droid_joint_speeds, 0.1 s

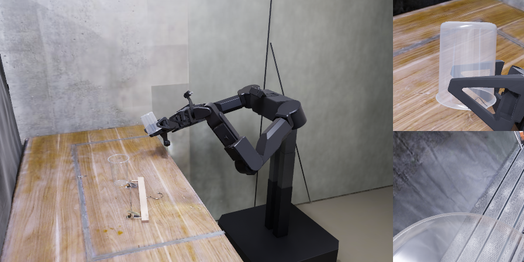R joints -71 18 67 -61 83 -8 7, 802 3 189, 71 65 26, -68 55 49, 70. L joints 61 -15 -20 91 49 -5 -68, 704 81 261, 74 -62 -26, -65 -76 -1, 99. Torso joints 120. Base. Camera 1255 1649 790, -36 -87 -34, -92 39 0

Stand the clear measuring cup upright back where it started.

[0.33, -0.15, -0.61, 0.01, -1.54, 0.04, -0.62, 0.70, 0.00, 0.00, 0.00, 0.01, 0.00, 0.00, 0.00, 0.00, 0.000, 0.000, 0.000, 0.00]
